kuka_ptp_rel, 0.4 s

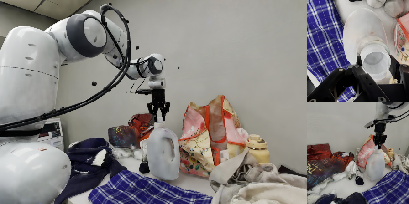R joints 11 12 -5 -93 -1 102 117, 609 63 323, -4 -2 -100, 93 -36 -3, 46. Camera -80 -424 445, 80 60 -3, 60 -80 -6

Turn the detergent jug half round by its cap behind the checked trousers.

PTP_REL {A1 0.02, A2 -0.02, A3 -0.01, A4 -3.00, A5 -0.02, A6 3.36, A7 1.59}
GRIP(5.7)
